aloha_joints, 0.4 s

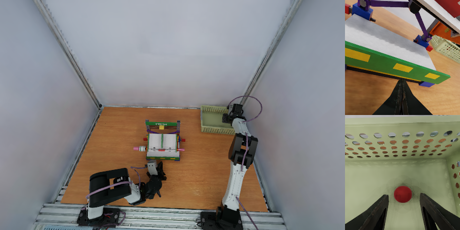R joints -15 145 121 -25 -5 -7, 627 -453 44, 65 -7 -76, -11 -99 0, 42. L joints -68 115 28 63 -51 -49, 262 11 49, 94 -24 -25, -9 -87 48, 0. Camera -51 -64 895, 63 2 -77, 3 -100 0
[-1.185, 2.010, 0.489, 1.105, -0.895, -0.852, 0.00, -0.254, 2.527, 2.108, -0.436, -0.095, -0.121, 0.45]

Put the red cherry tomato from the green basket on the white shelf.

[-1.185, 2.010, 0.489, 1.105, -0.895, -0.852, 0.00, -0.249, 2.628, 2.205, -0.447, -0.091, -0.116, 0.45]
